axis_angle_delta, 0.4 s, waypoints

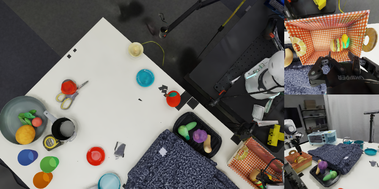R 368 291 104, 3 1 -100, 10 100 1, 72. Camera 551 -309 1215, -10 -9 -99, -67 74 0

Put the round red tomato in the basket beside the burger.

position: 1.2 -16.5 4.7; rotation: 0.14 -0.01 -0.99 12.3; gripper: 8.9
